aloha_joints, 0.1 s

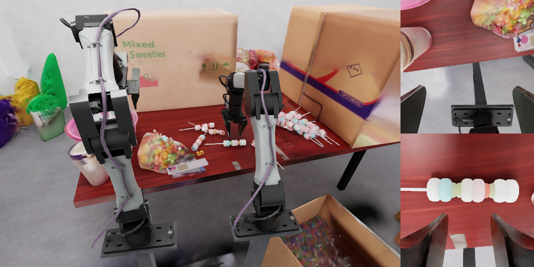R joints 0 125 105 -64 1 0, 412 -192 66, 11 -2 -99, -1 -100 2, 43. L joints 11 85 110 -88 5 11, 272 232 309, 47 0 -89, -2 -100 -1, 87. Camera -377 59 637, 81 -10 -58, -12 -99 0
[0.188, 1.486, 1.928, -1.534, 0.090, 0.185, 1.00, 0.000, 2.175, 1.828, -1.117, 0.018, 0.006, 0.49]

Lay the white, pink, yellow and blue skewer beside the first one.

[0.188, 1.486, 1.928, -1.534, 0.090, 0.185, 1.00, -0.027, 2.136, 1.820, -1.098, 0.122, 0.655, 0.50]
